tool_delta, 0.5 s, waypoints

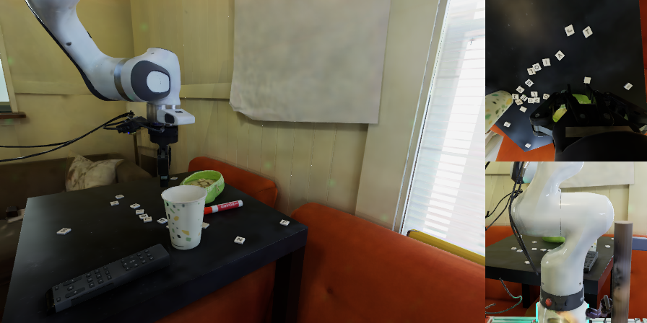R -216 244 667, -3 100 1, -23 -1 97, 39. Camera 301, 1 26 97, 100 -4 0

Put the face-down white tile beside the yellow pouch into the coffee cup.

R504539533503497512499
